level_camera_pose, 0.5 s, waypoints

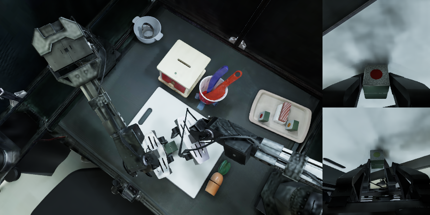R 49 635 17, -32 93 -16, 41 -1 -91, 58. L 14 674 7, 35 92 17, -41 -1 91, 36. Camera 703, -2 97 24, 100 2 0
R512659254468593484541499409058 L504669252535592517459499591036

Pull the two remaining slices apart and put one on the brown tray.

R510669255466593485541501409058 L504668252535592517459499591000
